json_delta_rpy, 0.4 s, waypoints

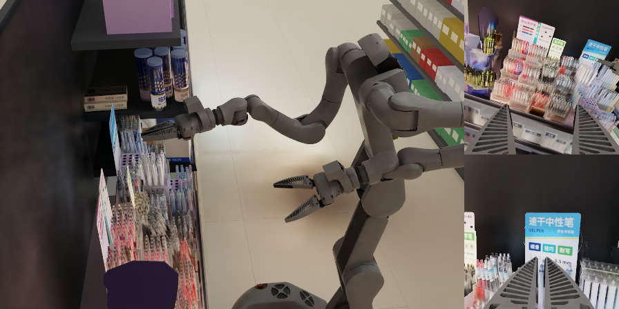R 727 -21 393, 96 29 -6, 29 -96 1, 12. L 316 263 302, 95 1 -32, 11 -95 28, 119. Camera 621 1561 1385, -10 -82 -56, -99 12 0

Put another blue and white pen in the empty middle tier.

{"right": {"position": {"x": 3.8, "y": 0.3, "z": -0.2}, "rotation": {"roll": 0.6, "pitch": 0.0, "yaw": 0.0}, "grip": 0.01}}
